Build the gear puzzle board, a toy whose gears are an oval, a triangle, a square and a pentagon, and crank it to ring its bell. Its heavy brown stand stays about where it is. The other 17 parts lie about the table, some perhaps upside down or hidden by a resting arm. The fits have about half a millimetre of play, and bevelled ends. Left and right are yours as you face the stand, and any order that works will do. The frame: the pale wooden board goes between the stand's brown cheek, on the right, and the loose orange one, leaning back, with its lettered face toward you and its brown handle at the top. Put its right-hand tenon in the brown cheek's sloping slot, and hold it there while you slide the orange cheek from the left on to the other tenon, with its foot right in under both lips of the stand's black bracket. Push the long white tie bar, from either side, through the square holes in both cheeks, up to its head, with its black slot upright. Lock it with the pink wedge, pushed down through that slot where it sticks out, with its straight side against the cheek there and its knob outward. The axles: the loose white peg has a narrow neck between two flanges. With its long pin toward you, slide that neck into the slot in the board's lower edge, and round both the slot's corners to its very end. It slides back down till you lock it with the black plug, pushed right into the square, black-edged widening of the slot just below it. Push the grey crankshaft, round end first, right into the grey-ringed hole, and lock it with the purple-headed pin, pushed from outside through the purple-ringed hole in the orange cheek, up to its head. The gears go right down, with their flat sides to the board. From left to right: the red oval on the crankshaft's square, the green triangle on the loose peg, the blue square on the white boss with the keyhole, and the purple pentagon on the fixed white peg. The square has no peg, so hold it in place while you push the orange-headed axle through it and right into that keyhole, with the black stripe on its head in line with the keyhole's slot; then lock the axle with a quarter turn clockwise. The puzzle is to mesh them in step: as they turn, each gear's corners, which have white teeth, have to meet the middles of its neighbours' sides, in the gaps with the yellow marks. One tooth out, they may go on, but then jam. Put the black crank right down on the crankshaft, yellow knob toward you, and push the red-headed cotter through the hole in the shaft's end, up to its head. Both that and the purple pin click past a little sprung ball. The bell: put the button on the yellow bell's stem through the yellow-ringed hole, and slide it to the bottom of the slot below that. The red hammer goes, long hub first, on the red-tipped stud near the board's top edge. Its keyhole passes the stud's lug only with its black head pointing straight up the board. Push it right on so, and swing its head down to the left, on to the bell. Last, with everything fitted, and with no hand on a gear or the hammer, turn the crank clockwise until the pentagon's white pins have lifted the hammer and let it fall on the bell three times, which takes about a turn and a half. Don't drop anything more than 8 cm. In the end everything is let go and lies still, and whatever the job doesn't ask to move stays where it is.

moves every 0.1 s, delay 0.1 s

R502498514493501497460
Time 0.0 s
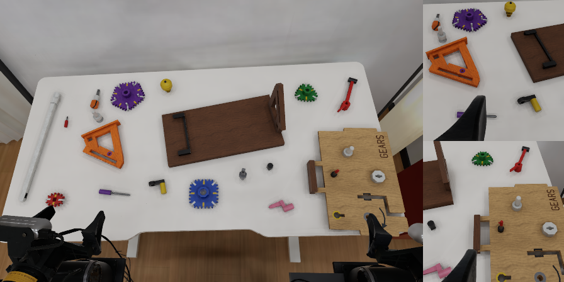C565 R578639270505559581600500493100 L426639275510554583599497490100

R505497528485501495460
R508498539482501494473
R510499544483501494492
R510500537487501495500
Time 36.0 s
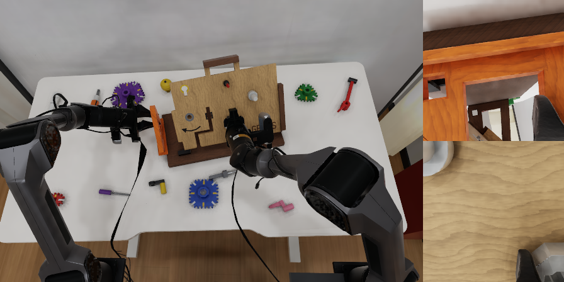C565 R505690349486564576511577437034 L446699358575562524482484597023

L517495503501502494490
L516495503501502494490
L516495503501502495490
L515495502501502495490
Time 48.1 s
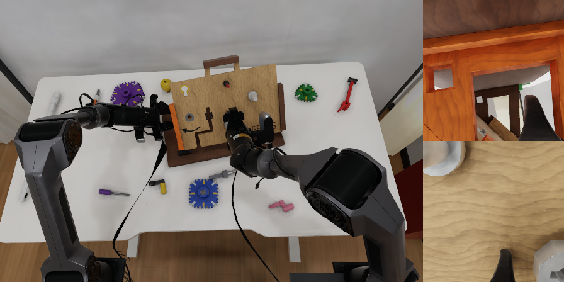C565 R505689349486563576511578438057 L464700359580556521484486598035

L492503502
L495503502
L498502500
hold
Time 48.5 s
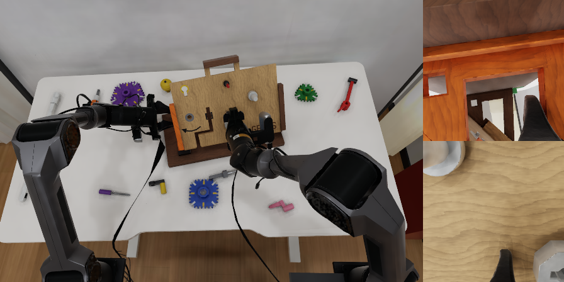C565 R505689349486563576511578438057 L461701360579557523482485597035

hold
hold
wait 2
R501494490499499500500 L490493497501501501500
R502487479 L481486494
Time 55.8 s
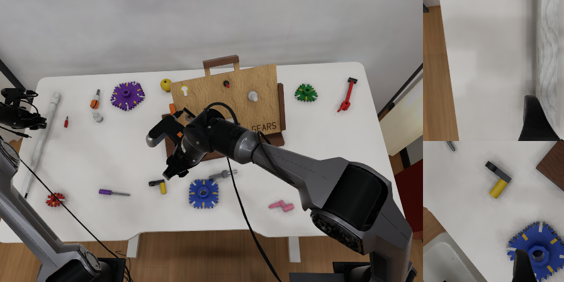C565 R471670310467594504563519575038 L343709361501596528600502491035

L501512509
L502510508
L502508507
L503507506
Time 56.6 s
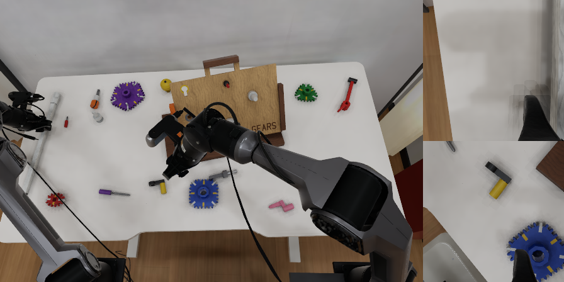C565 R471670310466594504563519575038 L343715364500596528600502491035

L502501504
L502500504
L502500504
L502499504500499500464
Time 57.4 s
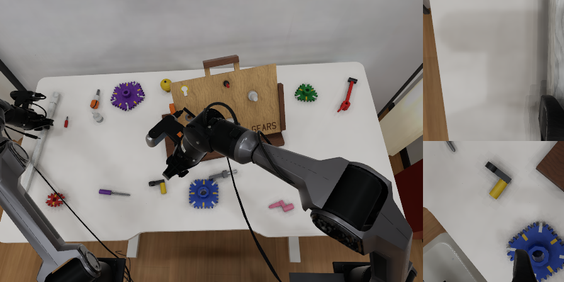C565 R471670310466594504563519575038 L343715365500596528600503492013

L501500499500500500487
hold
hold
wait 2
L501488499
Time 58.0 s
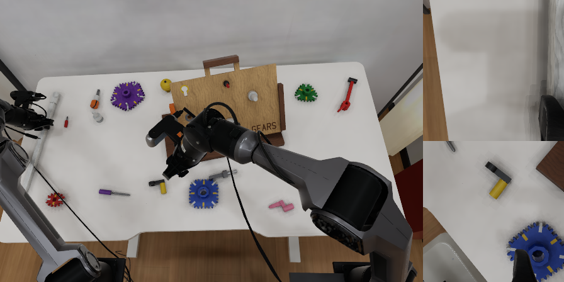C565 R471670310466594504563519575038 L343715365500596528600503492013

L502476499
L513462504499497498490
L523450510500494498490
L532454514499491497490
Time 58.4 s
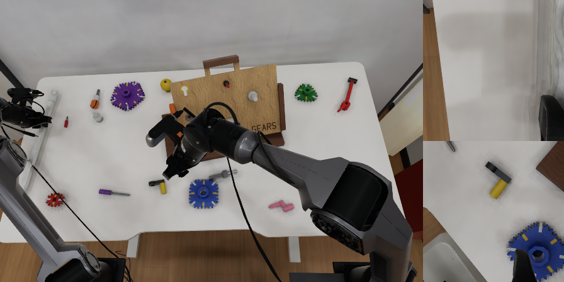C565 R471670310466594504563519575038 L346707365500596528600501495013

L537463514499491497490
L537471512499490497490
L525481506499493498490
L526484504499492498490
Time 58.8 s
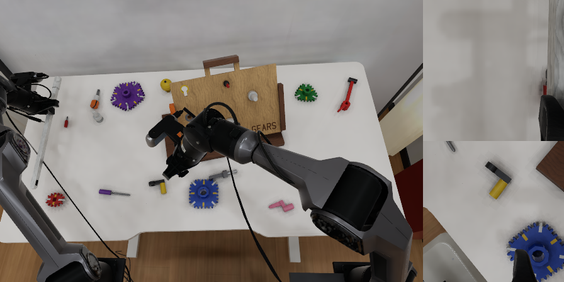C565 R471670310466594504563519575038 L359698370501596527600498504013

L530484504499491498490
L536482505498489497490
L526483507500492499490
L527485504500491499490
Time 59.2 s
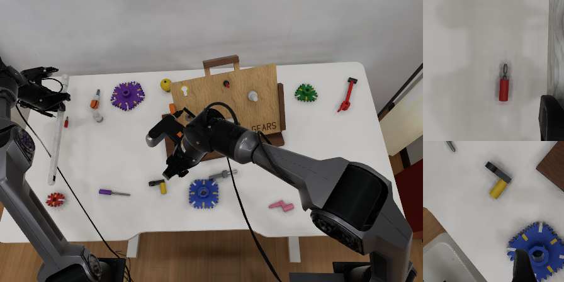C565 R471670310466594504563519575038 L370695371502597524599495514013

L530487500498490498490
L536488500498488498490
L527489501499492499490
L528490499499492499490
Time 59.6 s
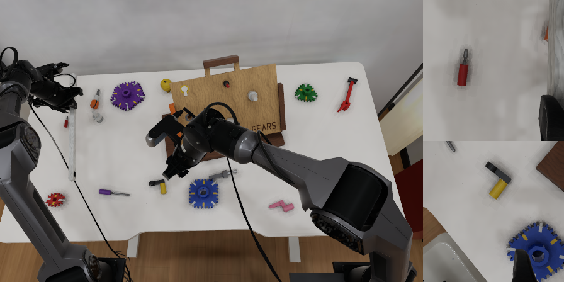C565 R471670310466594504563519575038 L381693370502598520597493524013

L530492496498490499490
L536492494497488498490
L526492497499492499490
L527493495499492499490
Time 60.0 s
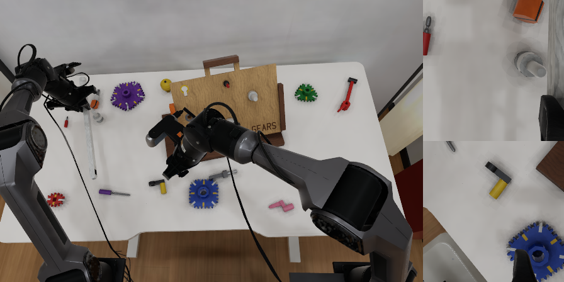C565 R471670310466594504563519575038 L392692367503599515593492535013

L528493491498490500490
L535494488497488500490
L526494493498492500490
L525495491498492500490
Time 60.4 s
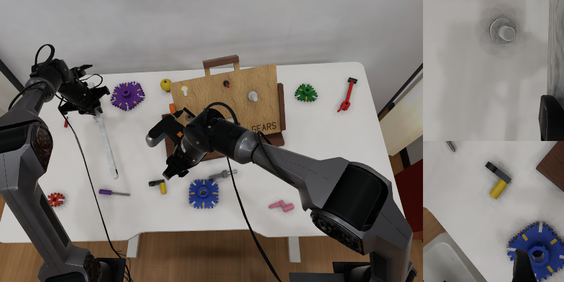C565 R471670310466594504563519575038 L403692363503599511589493544013

L526496486498490500490
L532497482497488500490
L524497488498491501490
L523499487498492501490
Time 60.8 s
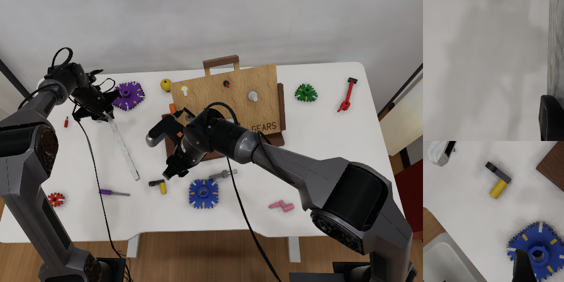C565 R471670310466594504563519575038 L411692357502600506585495552013

L523500482497491502490
L527502477495489502490
L520500484497492502490
L518502482497492502490
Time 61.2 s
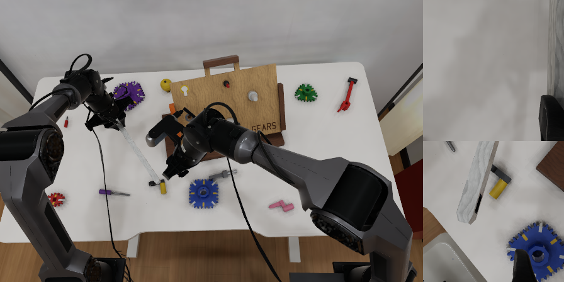C565 R471670310466594504563519575038 L421694349500600500579500561013

L518505477496492503490
L521508471494490503490
L515505480496493502490
L513503479496493503490
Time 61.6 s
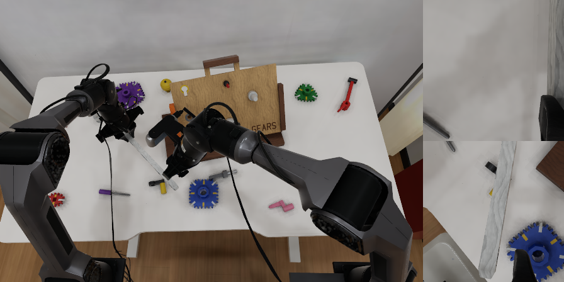C565 R471670310466594504563519575038 L427697340498600492573507568013

L511502478496493504490
L511502476496493504490
L510502479496494504490
L507501483497496503490
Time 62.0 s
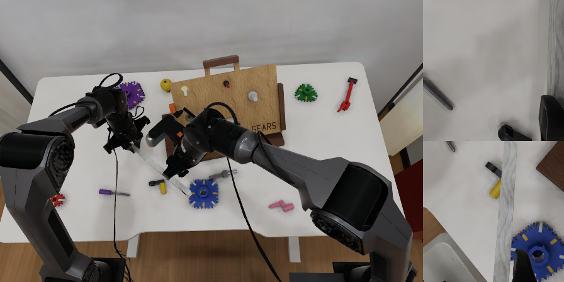C565 R471670310466594504563519575038 L431698332495599487568513572013

L507490486497496504490
L507479486497495504490
L505480490498496503490
L501487493498498502490
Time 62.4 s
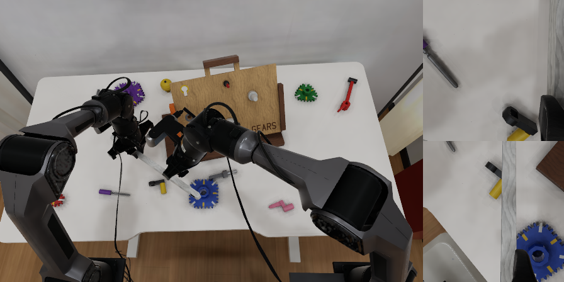C565 R471670310466594504563519575038 L434695328493599485564516575013

L498494496
L497496497
L497496498
L498496498
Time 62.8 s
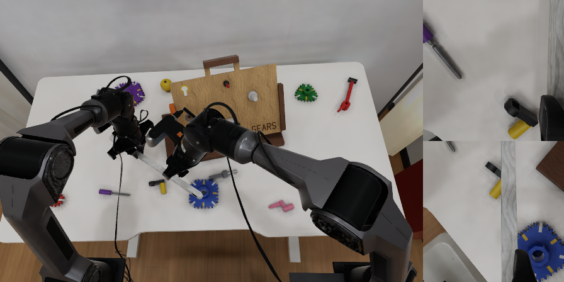C565 R471670310466594504563519575038 L434694327493598484564517575013

L498497499
L498498500
hold
hold
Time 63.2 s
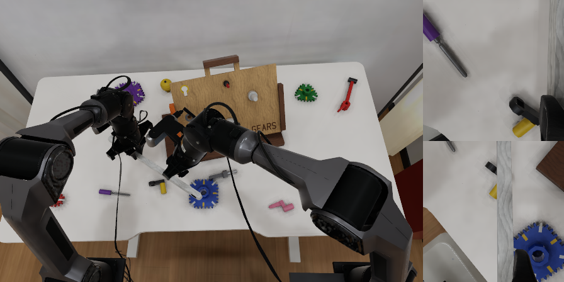C565 R471670310466594504563519575038 L434694327492598483564518575013

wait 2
R492504500
R483508501
R477513500
R476520498498501499500
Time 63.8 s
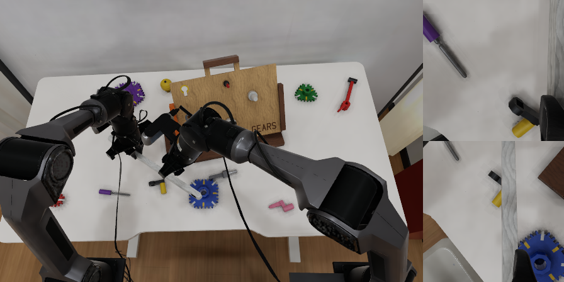C565 R467669311465593506562519576038 L434693327492598483564518575013

R477522497
R477521497
R481523498
R485525498
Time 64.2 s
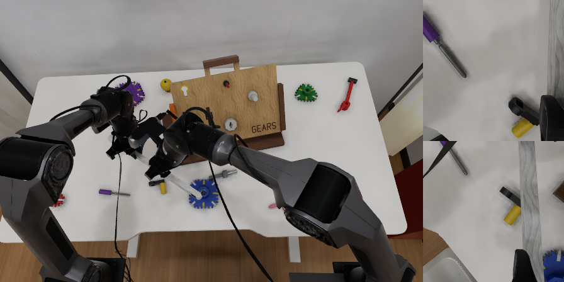C565 R458675311464593505563520575038 L434693327492598483564518575013

R492522498
R495520499
R495518500
R494517500
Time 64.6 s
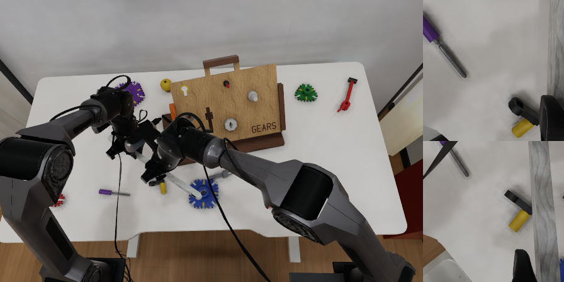C565 R456680311466594504563520575038 L434693327492598483564518575013

R495516500
R496513499
R496512500
R495513500
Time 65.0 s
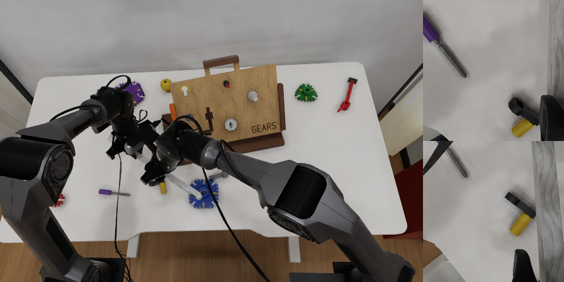C565 R455683311466594504563520575038 L434693327492598483564518575013

R495514500
R497513499
R498510499
R498507499
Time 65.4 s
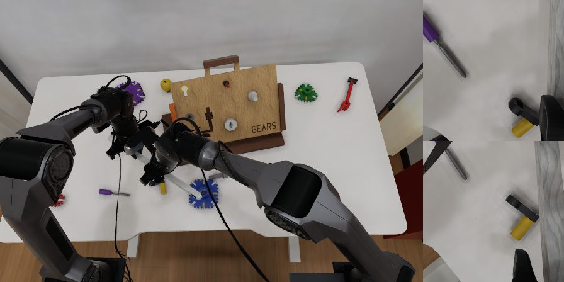C565 R454685311466594504563520575038 L434693327492598483564518575013

R499507499
R499507499
R499507499500500500462
R500506499500500500462
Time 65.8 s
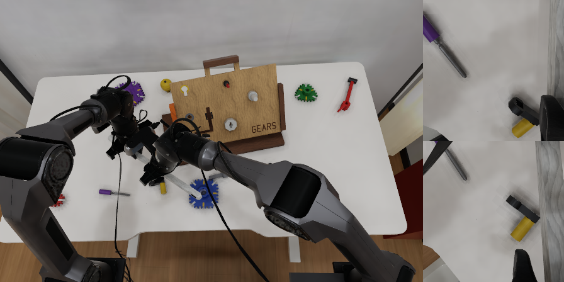C565 R454686311466594504563520575022 L434693327492598483564518575013

R500504499500500500478
R501503499500500500487
R501503499499500500487
R501503499499500500487
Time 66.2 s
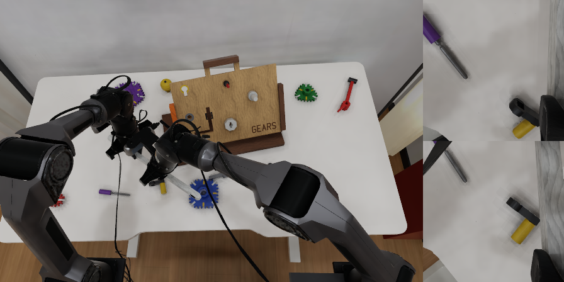C565 R453686311465594505563520575014 L433693327491598483564519575014

R502502499
R502502499
R502502499
R502502499
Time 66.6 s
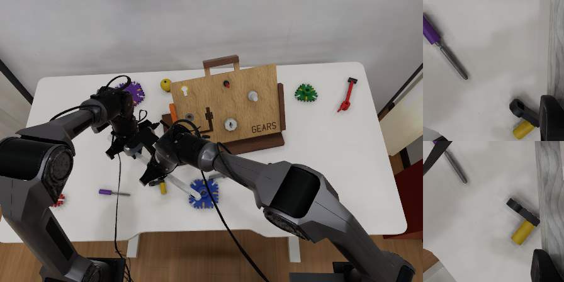C565 R453686311465593505563520575014 L433693327491598483564519575014

R502502499
R502502499
R501501499
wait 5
L501500500500500500525
L501500500500500500525
L501500500500500500518
R497495503
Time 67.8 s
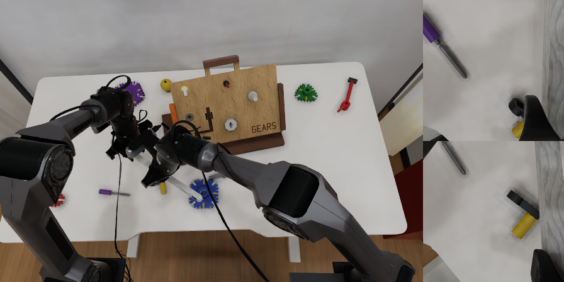C565 R455689310467595502564520574014 L434693327492598483564518575037

R496492505497503506490 L499502500501498495500
R497492505492505510490 L499504499502497490500
R497492504488506512490 L499506499503496485500
R497491505487507513490 L499508499504495484500
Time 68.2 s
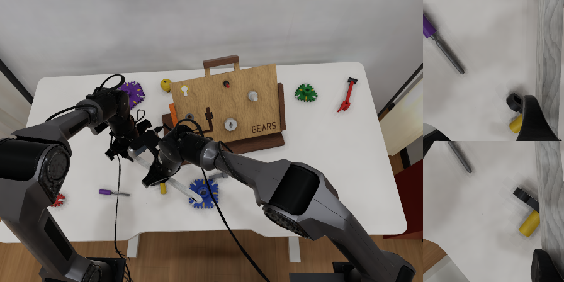C565 R454689309462592495565530570014 L434694326501599483563512577037

R496490505486507514490 L500508499504496484500
R496490504486507514490 L501507499504496484500
R496490503486507514490 L501505499504497483500
R496491503486507513490 L501504499504497483500
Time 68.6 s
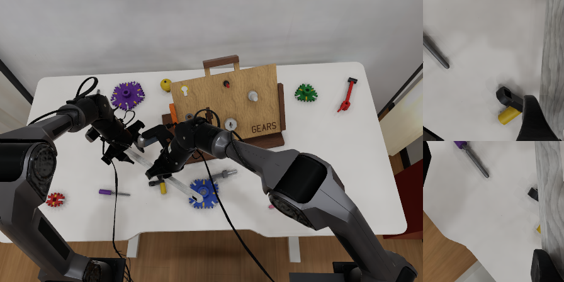C565 R454689310449584483565551557014 L434695326521597487559498581037

R496492503486507513490 L501503500504498483500
R497493503486507513490 L501502500504498483500
R498495501485506513490 L500503499504498483500
R499497500484506512490 L501504498504499483500
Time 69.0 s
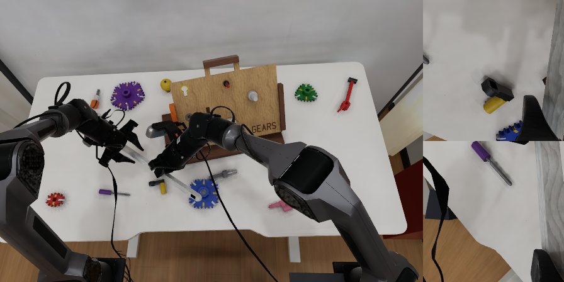C565 R453686311435572476560568542014 L434694328540592494554482582037

R499498499484505512490 L502506496503499482500
R499497499483505512490 L503506494502500482500
R499497498483505512490 L503505493502501481500
R499496498483505512490 L503504494502501481500
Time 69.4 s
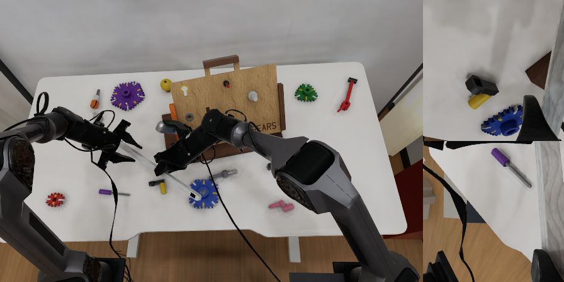C565 R453687311426560470554580527014 L434695328555584499549469581037

R499496498489503509490 L504504494501501487500
R500496498494501505490 L504504493499501493500
R500496499498500503490 L504504493498501497500
R500496498 L504504492497501498500
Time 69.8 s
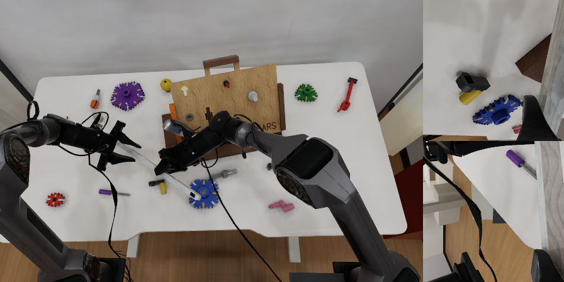C565 R453687311420550468548586515014 L434695329564577502545460580037

R500497498 L503505492497501498500
R501497498 L503505493497501498500
R501497499 L503504494497501498500
R500498500 L501502496
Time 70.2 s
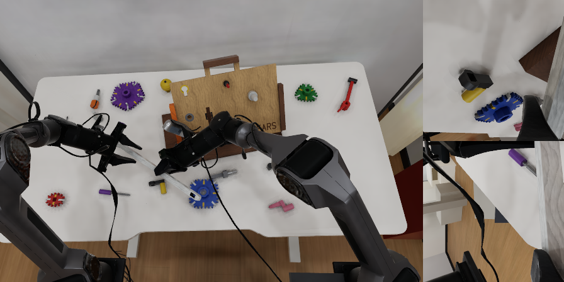C565 R453686311419549467547587514014 L434695327565576500545461580037

L500501498
hold
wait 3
L501501499500500500493
L502502498499501500493
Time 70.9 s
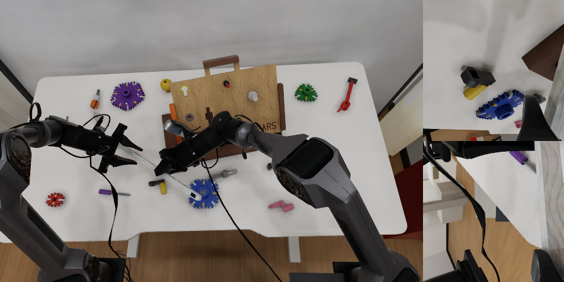C565 R453686310419549467547587514014 L435696327566575499545462581034

L501502499
hold
L500501500500501500469
L500500501500501500469
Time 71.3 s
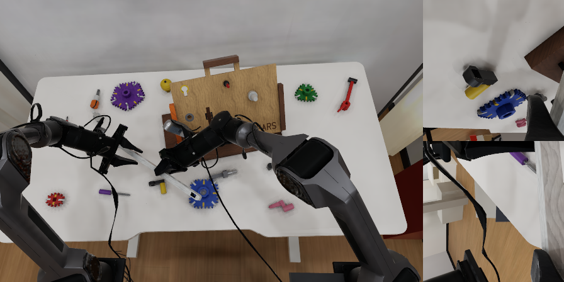C565 R453686311419549467547587514014 L435696326566575498545462581023

L500500501501500500485
L499500501501501501487
L499500501501501501487
L500500501501500501487
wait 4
R500500500500500500525
R500500500500500500525
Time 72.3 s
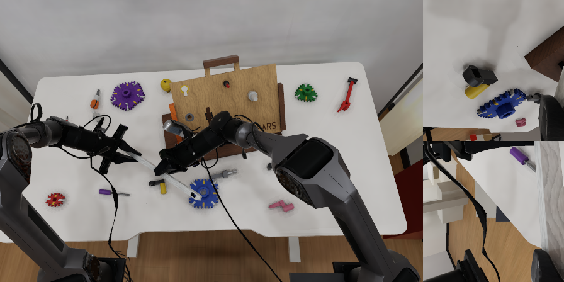C565 R453686310419549467547587514016 L435696326566575498545462581014

R500500500500500500518
hold
hold
hold
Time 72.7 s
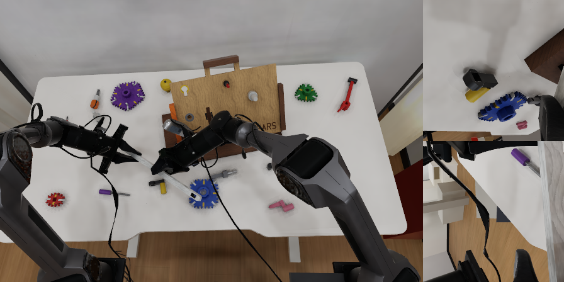C565 R453686311419549467547587514037 L435696326566576498546462580014

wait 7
R510495503
R520489507
R532489512499502497492
R539491514498504495492
R538495512497504494500
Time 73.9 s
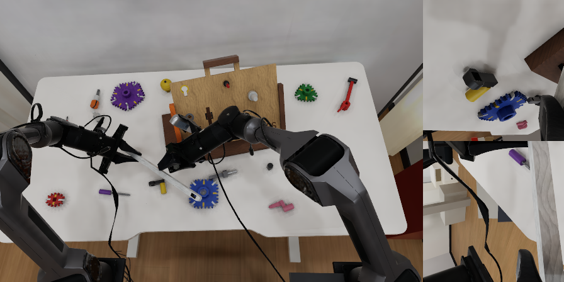C565 R461682314419549469548587511030 L435696326566576498546462580014

R539501509494506492500
R541506507493507491500
R541508506492508490500
R542509504491509490500 L489503500497496502490
